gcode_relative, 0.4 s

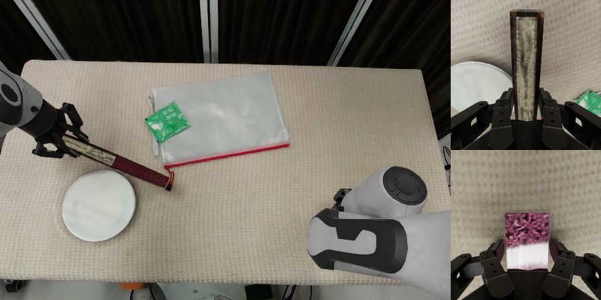R 312 -303 16, -6 0 -100, -100 -2 6, 61. L 469 329 108, -12 -32 -94, 94 -35 0, 31. Camera 188 -16 860, 35 -1 -94, 3 -100 2

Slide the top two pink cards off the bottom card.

T1 G91 G1 X0.2 Y0.8 Z3.1 A0.0 B0.1 C0.0 S55.0
T2 G91 G1 X0.0 Y0.0 Z0.0 A0.0 B0.0 C0.0 S0.4
